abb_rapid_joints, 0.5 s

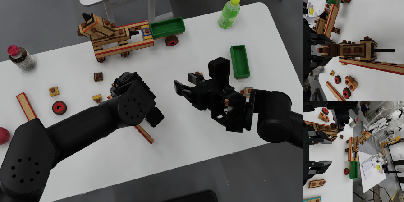R joints -34 -56 54 -118 -91 20 -37, 503 -124 227, 73 39 -56, 28 -92 -26, 49. L joints -88 17 -118 -83 -24 19 -66, 562 74 157, 44 24 -87, -49 87 -1, 31. Camera 239 46 1045, 27 -7 -96, -25 -97 0
T_ROB_R: MoveAbsJ [-34.4,-56.0,54.1,-118.0,-90.9,20.3,-36.6], vmax, fine, tool0;
T_ROB_R: g_MoveTo 49.2;
T_ROB_L: MoveAbsJ [-87.5,16.9,-118.2,-82.9,-24.1,18.9,-65.9], vmax, fine, tool0;
T_ROB_L: g_MoveTo 31.3;

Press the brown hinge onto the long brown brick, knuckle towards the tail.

T_ROB_R: g_MoveTo 49.9;
T_ROB_L: MoveAbsJ [-86.4,16.0,-118.4,-81.1,-23.5,18.2,-65.7], vmax, fine, tool0;
T_ROB_L: g_MoveTo 0.0;
